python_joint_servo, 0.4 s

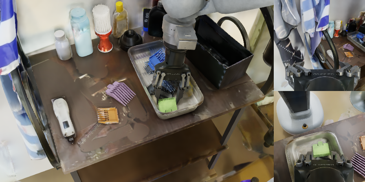R joints -151 -80 89 73 23 24 -63, 436 26 18, -27 17 -95, 29 95 9, 51. L joints 141 -54 -114 -122 -52 34 52, 304 464 235, 77 -29 -56, -37 -93 -3, 102. Camera 23 252 703, 56 -19 -81, -32 -95 0
right.servo_j([-2.639, -1.400, 1.555, 1.279, 0.402, 0.414, -1.097])
right.gripper.move(0.051)
left.servo_j([2.463, -0.939, -1.984, -2.135, -0.901, 0.589, 0.902])
left.gripper.move(0.102)

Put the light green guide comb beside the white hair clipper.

right.servo_j([-2.551, -1.376, 1.594, 1.321, 0.478, 0.407, -1.174])
right.gripper.move(0.021)
